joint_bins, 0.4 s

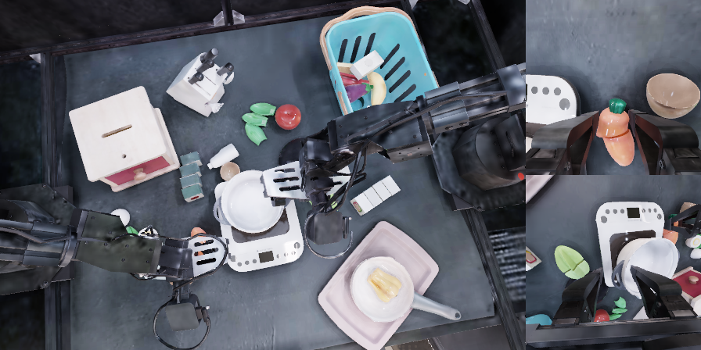R joints -2 8 23 14 44 -101, -23 -49 81, -16 27 -95, 0 96 27, 47. L joints -17 9 38 2 31 71, -94 123 20, -5 -21 -98, -2 98 -21, 34. Camera -124 20 702, 24 -5 -97, -17 -99 1

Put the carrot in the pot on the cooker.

118 105 129 114 150 213 225 128 119 125 127 136 128 115
